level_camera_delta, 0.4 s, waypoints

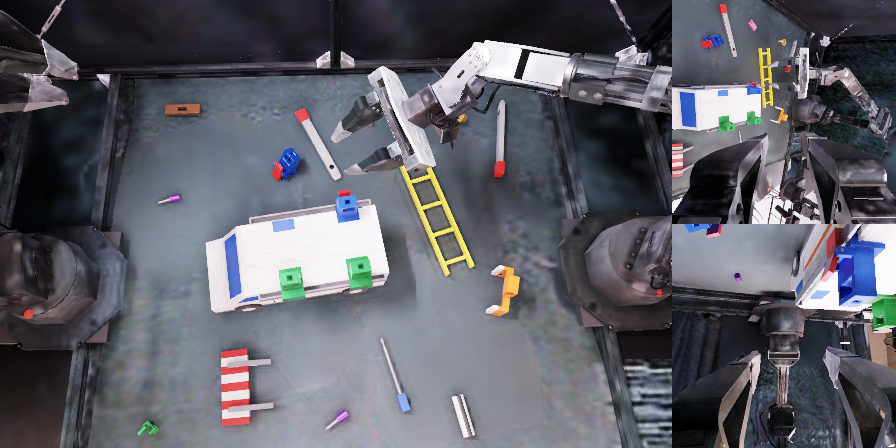R 20 623 330, -72 65 -24, 33 3 -94, 46. L -230 347 250, 70 66 29, 63 -75 18, 27. Camera 822, 1 94 34, 100 -1 0

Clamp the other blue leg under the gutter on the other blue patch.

R424605585516467464499 L500500500500500500500
